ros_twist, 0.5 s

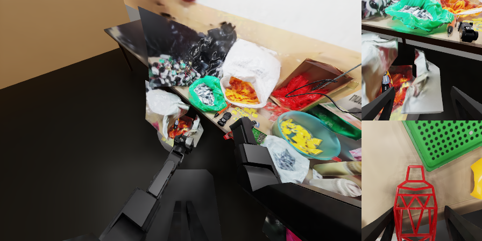R 488 -360 21, 5 -14 -99, -92 -39 1, 64. L 446 -18 63, 83 -44 -34, -46 -89 1, 75. Base. Camera 216 23 681, 50 0 -87, 0 -100 0

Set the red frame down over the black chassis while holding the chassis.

right_twist: {linear: {x: 0.001, y: 0.019, z: -0.005}, angular: {x: 0.04, y: -0.01, z: 0.00}}
right_gripper: {position: 0.044}
left_twist: {linear: {x: 0.000, y: 0.000, z: 0.000}, angular: {x: 0.00, y: 0.00, z: 0.00}}
left_gripper: {position: 0.075}
cmd_vel: {linear: {x: 0.000, y: 0.000}, angular: {z: 0.000}}
